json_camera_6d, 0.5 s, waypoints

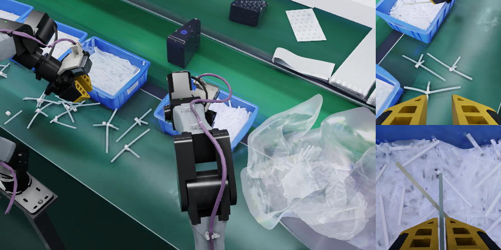R 42 -12 1127, 32 6 95, 88 34 -32, 3. L -256 -84 1048, 72 49 48, -10 77 -63, 20. Camera 932, 0 -64 -77
{"right": {"position": [0.042, -0.012, 1.127], "rotation": [0.339, -0.939, -0.058, 0.885, 0.339, -0.319], "gripper": 0.003}, "left": {"position": [-0.256, -0.084, 1.048], "rotation": [0.685, -0.410, -0.602, -0.098, 0.767, -0.634], "gripper": 0.020}}

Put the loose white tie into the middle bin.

{"right": {"position": [0.042, -0.020, 1.126], "rotation": [0.337, -0.938, -0.083, 0.887, 0.346, -0.306], "gripper": 0.000}, "left": {"position": [-0.254, -0.085, 1.045], "rotation": [0.672, -0.420, -0.610, -0.104, 0.762, -0.639], "gripper": 0.020}}
